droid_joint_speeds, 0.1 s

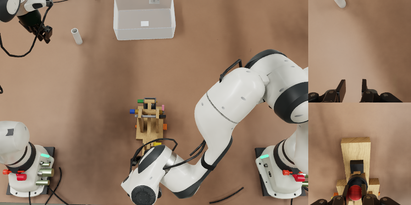R joints 57 32 48 -116 -61 113 -37, 1 20 111, 49 0 -87, 3 100 2, 23. L joints 5 -23 -16 -136 -6 115 19, 428 443 332, 0 0 -100, -41 -91 0, 30. Camera -239 -15 1154, 42 1 -91, 0 -100 -1

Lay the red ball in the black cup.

[0.01, 0.06, -0.03, 0.03, -0.04, 0.00, 0.02, 0.99, 0.00, 0.00, 0.00, 0.00, 0.00, 0.00, 0.00, 0.67]
